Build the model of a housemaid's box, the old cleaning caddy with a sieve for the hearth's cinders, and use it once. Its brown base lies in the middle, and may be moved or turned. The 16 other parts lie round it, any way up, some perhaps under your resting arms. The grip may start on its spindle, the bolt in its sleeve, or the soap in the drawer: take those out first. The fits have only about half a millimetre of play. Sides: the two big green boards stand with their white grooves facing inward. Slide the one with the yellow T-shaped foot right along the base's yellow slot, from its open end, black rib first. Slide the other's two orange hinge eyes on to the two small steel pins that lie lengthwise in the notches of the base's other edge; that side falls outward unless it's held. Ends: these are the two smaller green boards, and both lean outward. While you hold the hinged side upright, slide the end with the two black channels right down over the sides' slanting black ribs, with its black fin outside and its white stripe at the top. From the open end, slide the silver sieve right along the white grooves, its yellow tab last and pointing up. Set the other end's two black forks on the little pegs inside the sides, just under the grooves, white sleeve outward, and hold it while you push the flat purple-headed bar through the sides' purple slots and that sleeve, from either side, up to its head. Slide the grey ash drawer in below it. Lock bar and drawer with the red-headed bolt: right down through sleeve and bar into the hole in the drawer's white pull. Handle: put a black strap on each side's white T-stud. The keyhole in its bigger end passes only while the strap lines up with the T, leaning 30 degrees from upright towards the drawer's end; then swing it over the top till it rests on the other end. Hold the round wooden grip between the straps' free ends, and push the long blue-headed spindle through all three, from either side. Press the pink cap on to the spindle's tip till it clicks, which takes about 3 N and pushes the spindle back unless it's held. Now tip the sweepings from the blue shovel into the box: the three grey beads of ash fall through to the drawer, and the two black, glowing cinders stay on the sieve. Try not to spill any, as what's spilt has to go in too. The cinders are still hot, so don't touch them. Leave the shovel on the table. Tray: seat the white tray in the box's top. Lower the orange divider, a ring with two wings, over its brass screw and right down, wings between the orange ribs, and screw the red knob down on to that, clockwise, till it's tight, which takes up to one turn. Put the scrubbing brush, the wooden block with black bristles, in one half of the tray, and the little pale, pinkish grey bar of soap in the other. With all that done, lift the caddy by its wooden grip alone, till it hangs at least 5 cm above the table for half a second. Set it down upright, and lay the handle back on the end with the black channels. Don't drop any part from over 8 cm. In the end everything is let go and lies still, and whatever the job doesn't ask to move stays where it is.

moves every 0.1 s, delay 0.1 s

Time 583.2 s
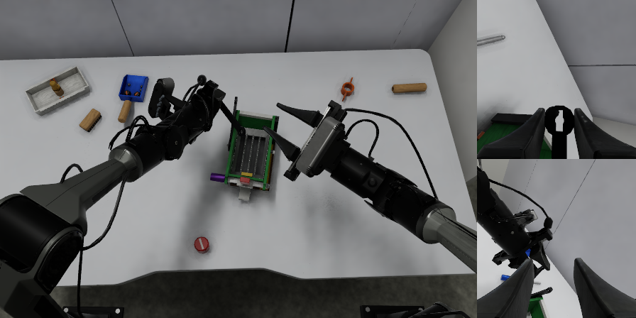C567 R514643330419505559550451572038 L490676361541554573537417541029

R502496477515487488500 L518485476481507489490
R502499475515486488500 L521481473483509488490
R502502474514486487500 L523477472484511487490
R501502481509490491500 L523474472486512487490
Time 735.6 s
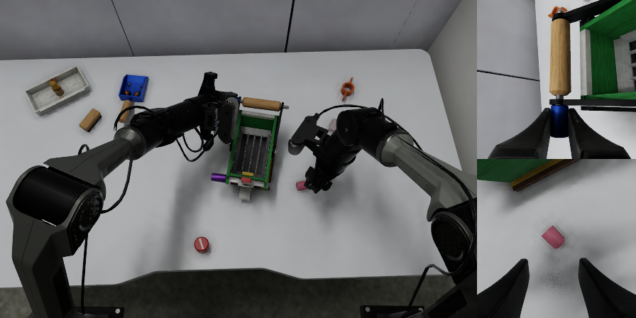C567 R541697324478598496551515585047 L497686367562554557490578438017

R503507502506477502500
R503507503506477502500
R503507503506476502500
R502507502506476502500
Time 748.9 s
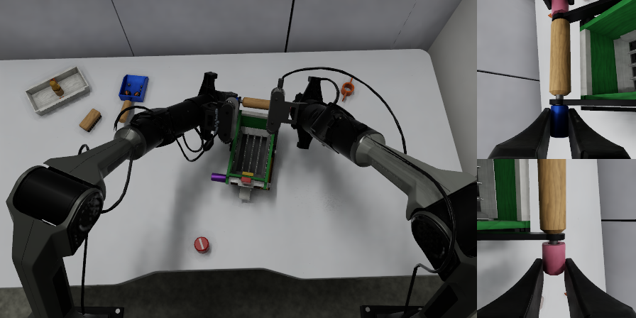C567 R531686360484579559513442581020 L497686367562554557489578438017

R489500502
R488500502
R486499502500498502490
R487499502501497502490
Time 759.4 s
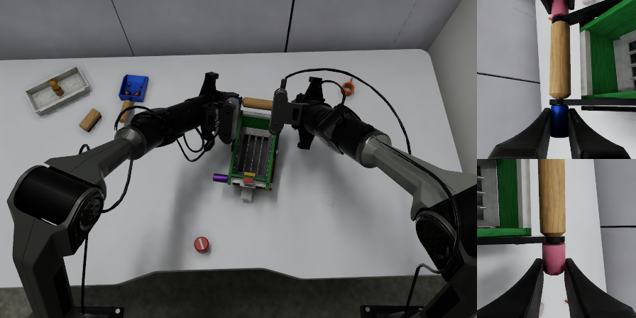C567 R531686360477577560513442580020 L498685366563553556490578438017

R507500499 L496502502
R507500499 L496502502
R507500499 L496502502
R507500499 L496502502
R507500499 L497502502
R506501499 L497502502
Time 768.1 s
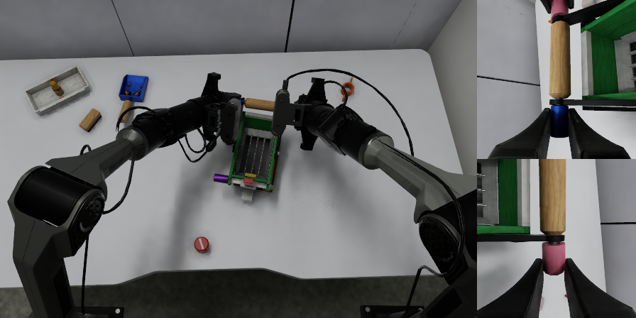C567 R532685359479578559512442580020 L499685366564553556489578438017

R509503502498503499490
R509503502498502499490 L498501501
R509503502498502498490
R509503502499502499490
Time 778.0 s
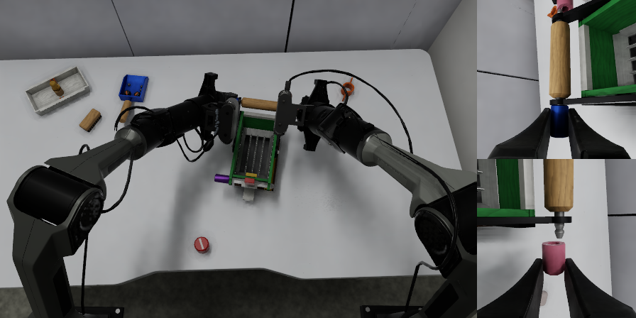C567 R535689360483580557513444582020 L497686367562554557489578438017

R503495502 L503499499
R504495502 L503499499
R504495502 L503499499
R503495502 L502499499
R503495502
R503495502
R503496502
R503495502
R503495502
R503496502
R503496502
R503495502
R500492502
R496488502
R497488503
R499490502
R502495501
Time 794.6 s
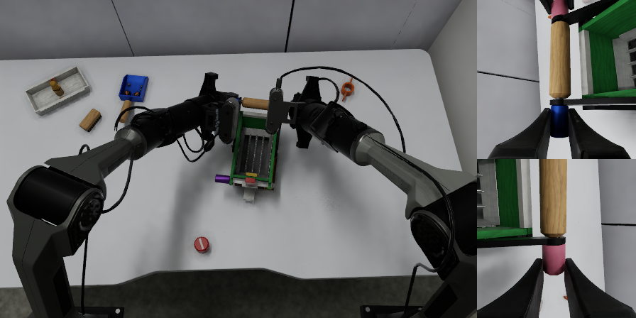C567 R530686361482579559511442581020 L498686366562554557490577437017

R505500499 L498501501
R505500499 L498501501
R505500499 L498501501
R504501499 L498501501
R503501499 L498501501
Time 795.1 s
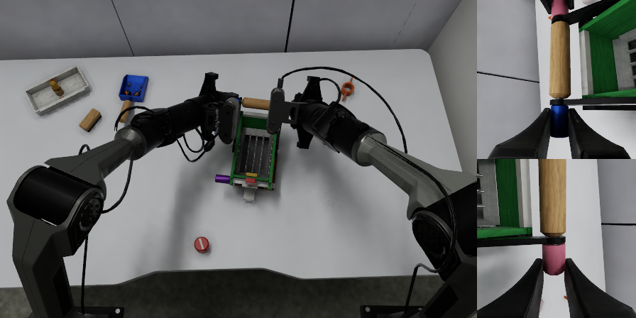C567 R531686360481579559512442581019 L498686366563554556490577438017

R503501499 L498501501
R503501499 L498501501
R503501499 L498501501
R503501499 L498501501
R503501499 L498501501
R503501499 L498501501
R503501500 L498501501
R502501500 L498501501
R502501500 L498501501
R502501500 L498501501
R499501500 L498501501
R495501500 L498501501
R493501500500501501490 L498501501
R492501501 L498501501
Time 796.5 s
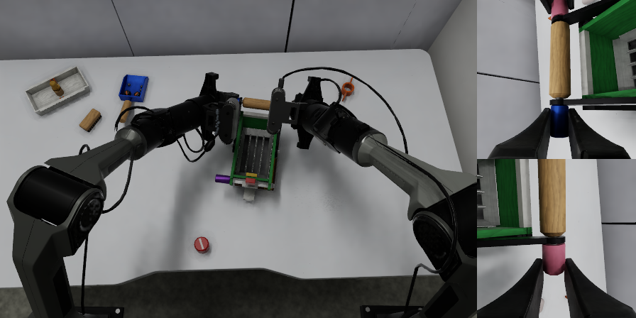C567 R531686360481578559513442581020 L498686366563554556490578438017

R490501502 L498501501
R488500502500499501490 L498501501
R486500502
R484499502
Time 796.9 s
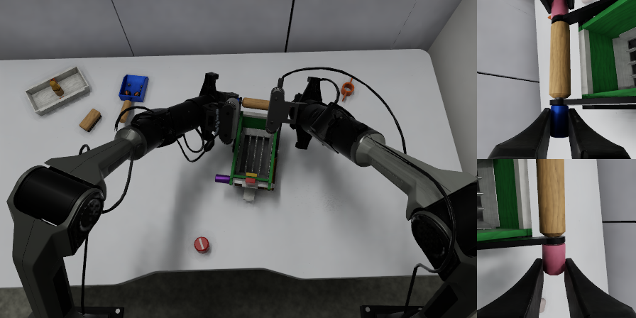C567 R530686360482579559515443581020 L498686366562554557489578438017

R485498502
R485498502
R486498501501498502490
R486498501501498502490
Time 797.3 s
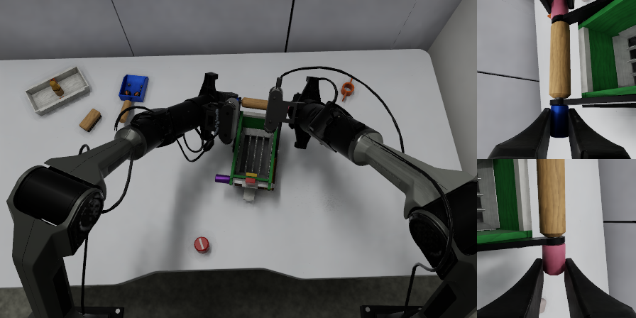C567 R530686360483579559514443581020 L497686367562554557489578438017

R486498501502498502490
R486498501502498502490
R486498501501498502490
R486498501501497502490
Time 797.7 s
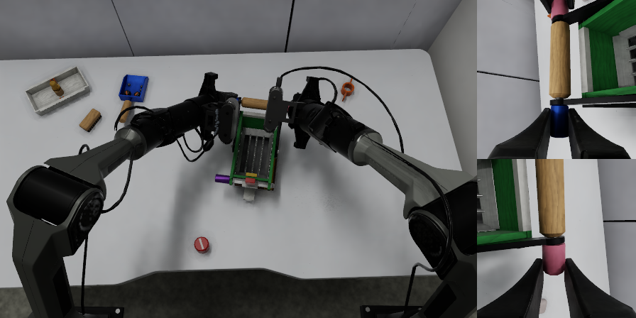C567 R530686360483579559516443581020 L497686367562554557489578438017

R486498501501497502490
R487498501502497501490
R487498501502497501490
R486498501502497502490
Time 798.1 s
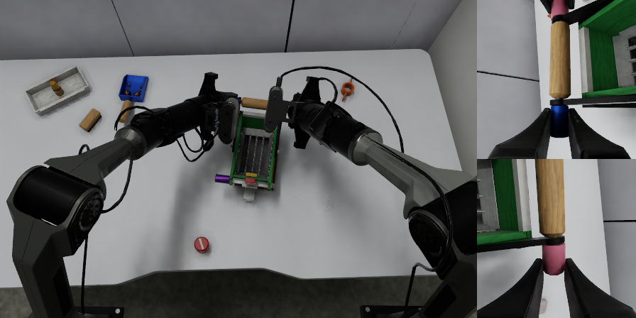C567 R530686360483579559516443581020 L497686367562554557489578438017

R486498501501497502490
R484498502502496502490
R482498502502496502490
R481499503502495503490
R479499503502495503490
R479499503502495503490
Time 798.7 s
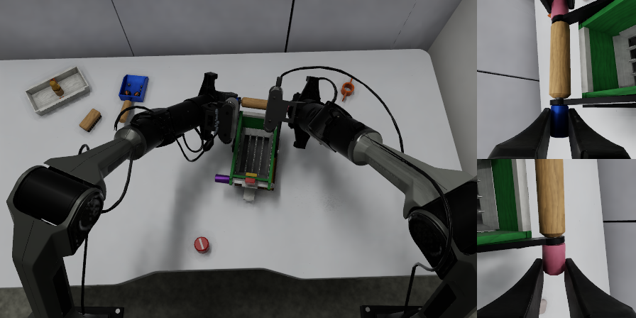C567 R530686361482579559516443581020 L497686367562554557489578438017

R480499502502496503490
R481499502502496503490 L502500499
R480499502502496503490 L502500499
R480499502502496503490
R481499502502496503490
R480499502502496503490
R481499502502496503490
R481499502502496503490
R481499502502496503490
R481499502502496503490
R481499502502496503490
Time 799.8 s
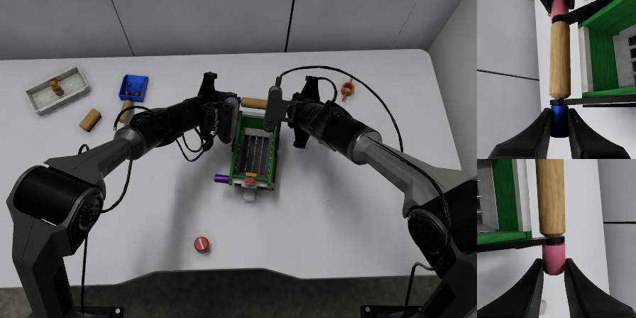C567 R530686361482579558515444581020 L497686367562554557489577438017

R482498502502496503490
R482498501502496503490
R482498501502496503490
R482498501502496503490
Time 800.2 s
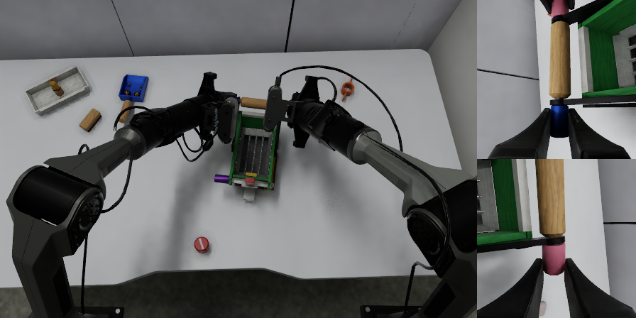C567 R529687361482579558515444581020 L497686367561554557490577438017

R482498501502496503490
R482498501502496503490
R482498501502496503490
R482498501502496503490
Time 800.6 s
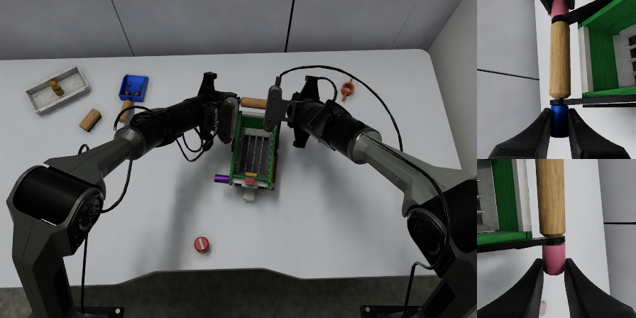C567 R529687361482579558515444581020 L497686367561554557490577438017

R482498501502497503490
R482498501502497503490
R486498501503497503490
R489497501503497503490
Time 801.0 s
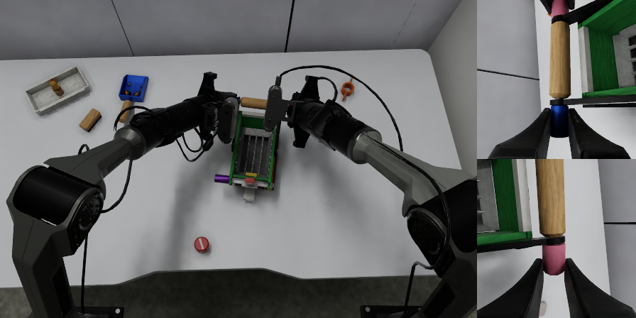C567 R529687361482579558515444581020 L497686367561554557490577438017

R492498500502497503490
R494498500502496502490
R497498500502497502490
R499498499502497502490
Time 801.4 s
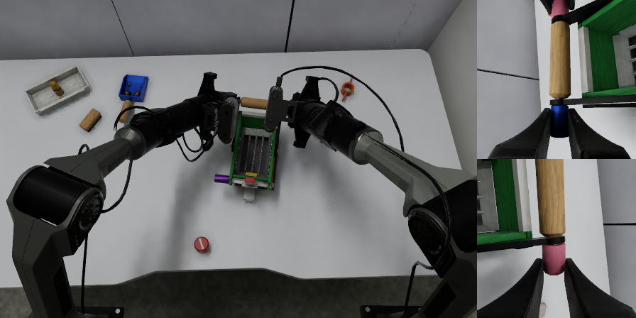C567 R530687361480579558515444581020 L497686367562554557490577438017

R502498499
R504497499
R505498499
R507498499 L498499501
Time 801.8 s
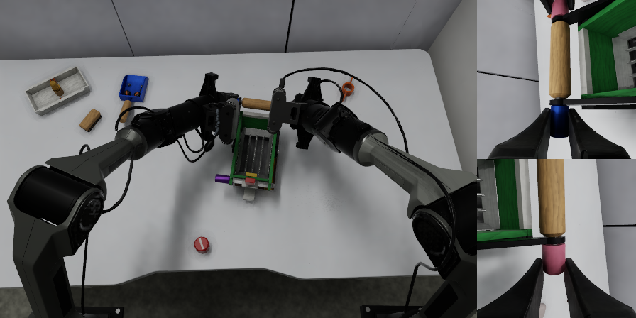C567 R530687360478578559514443581020 L498686366562554557489577438017

R506499500 L498500501
R504499499 L497500502
R504499500 L497500502
R504499499 L497500502
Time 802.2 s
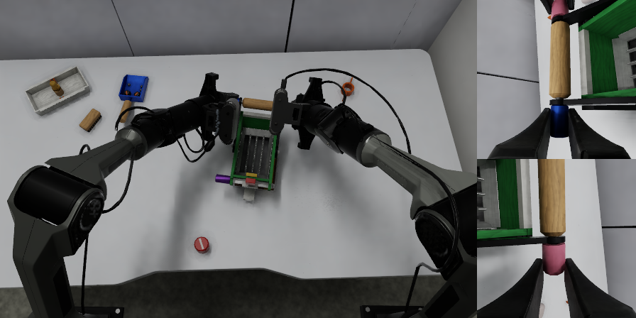C567 R531686360477577559513442581020 L498686366563554556489578438017

R503499499 L497500502
R503500500 L497500502
R503500500 L497500502
R503499500 L497500502
R503500500 L497500502
R503500500 L497500502
R503500500 L497500502
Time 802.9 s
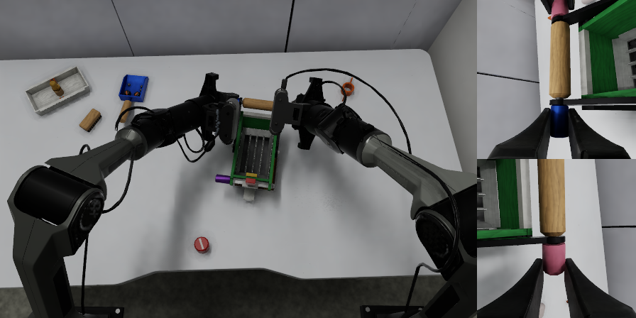C567 R531686360477577559514442581020 L498686366563554556490577438017

R503500500 L497500502
R503500500 L497500502
R507500499 L497500502
R511500499 L497500502
R515500498 L497500502
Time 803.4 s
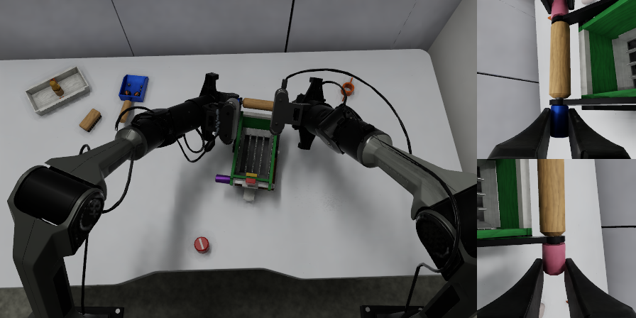C567 R531686360476577559514442580020 L498686366563554556490577438017

R517501498 L497501502
R516502498 L496501502
R516502498498503498490 L494502503
R516503498498503497490 L493502503
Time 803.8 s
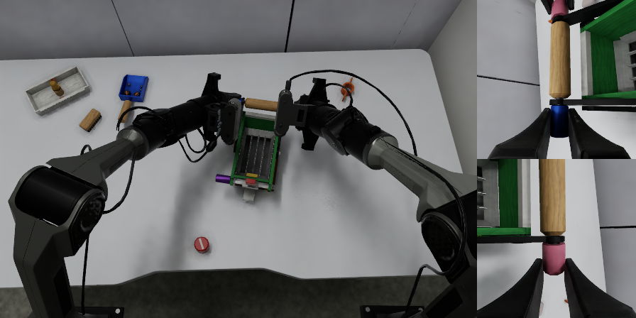C567 R532685360474576560513441580020 L499685366564553556489578438017

R512503498498503497490 L493502503
R509503498498503497490 L492502504
R508503498497503497490 L492503504
R507502498497503497490 L492503504
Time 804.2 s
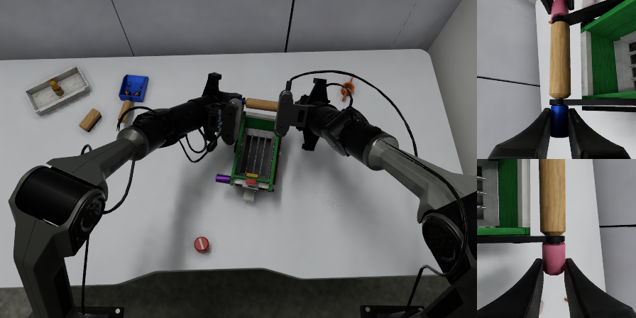C567 R532685359475576560513441580020 L500685366564553556489578438017

R505502498497503497490 L492503503
R504502499498503497490 L492503504
R505502499498502497490 L492503504
R505502499498501497490 L492503504
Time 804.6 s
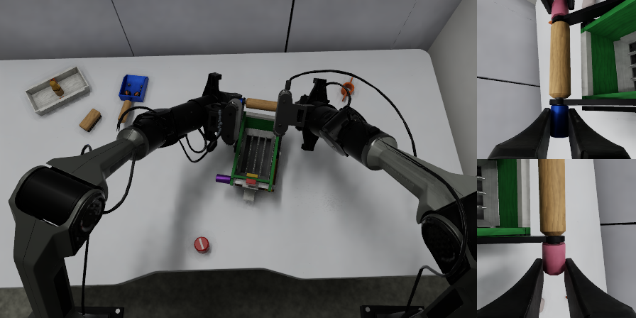C567 R532685359477577560514442580020 L500685366564553556489578438017

R505502499498501498490 L492503504
R505502499 L492503504
R505502499 L493503503
R505503499 L494503502
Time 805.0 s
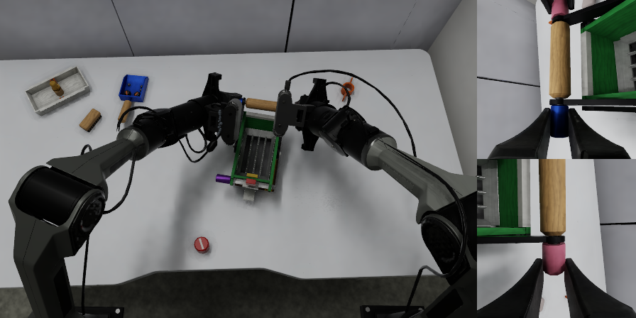C567 R532685359477577560513442580020 L500685366564553556489578438017

R505503499 L494503502
R505502499 L494503502
R505502499 L494503502
R505502499 L494503502
R505503499 L494503502
R505503499 L494503502
R505502499 L494503502
R505502499 L494503502
R505502499 L494503502
R507501499 L494502502
R509499499499502499490 L495503502
R508499499 L495503502
R507499500 L495502502
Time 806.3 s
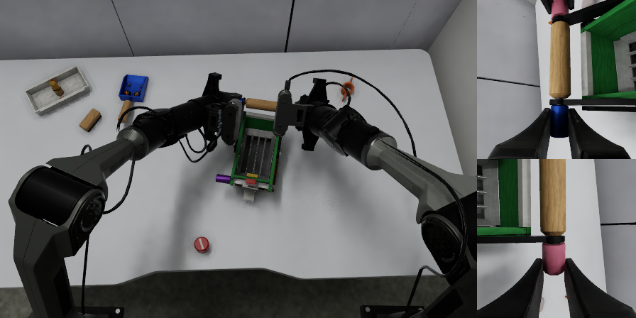C567 R532685359477577560513442580020 L500685366564553556489578438017

R508499500 L495502502
R508499499 L495502502
R508499499 L495502502
R508499499 L495502502
R508500499 L495502502
R508499499 L495502502
R507500500 L495503502
R507500500 L495503502
R507500500 L495503502
R507500500 L495503502
R507500500 L495503502
R507500500 L495503502
R507500500 L495503502
R507500500 L495503502
R506500500 L495503502
R506500500 L495503502
R505501500 L495503502
R504503500499502498490 L495503502
R504503500 L496502502
R504502500 L496502501
R504502500 L496502501
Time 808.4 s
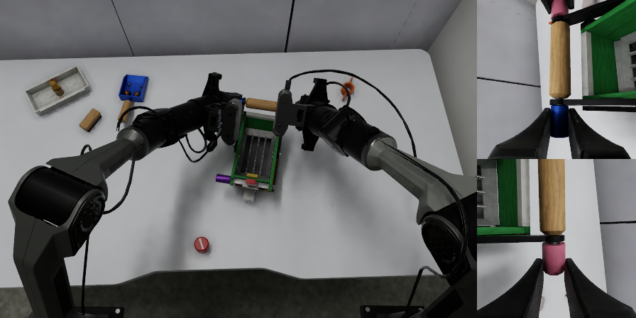C567 R533685359478577560514442580020 L500685366564553556489578438017

R504502500 L497502501
R503502500 L497502501
R504503500 L497502501
R503502501 L497502501
